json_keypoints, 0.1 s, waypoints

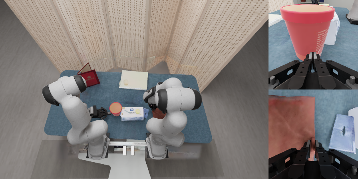R 277 -237 40, -26 10 -96, -6 99 12, 9. L 230 176 42, 16 -91 -39, -98 -18 1, 2. Camera -189 -33 1264, 48 -2 -88, 0 -100 2
{"right": {"points": [307.4, -248.8, 155.5, 277.7, -251.6, 38.4, 275.9, -222.5, 41.8]}, "left": {"points": [210.8, 285.1, 89.7, 219.0, 174.6, 42.4, 240.3, 178.4, 42.2]}}

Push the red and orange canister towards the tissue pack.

{"right": {"points": [294.4, -246.3, 164.0, 263.8, -245.9, 47.6, 262.5, -226.0, 49.7]}, "left": {"points": [217.2, 285.0, 91.5, 226.5, 174.6, 44.5, 246.5, 178.1, 44.6]}}
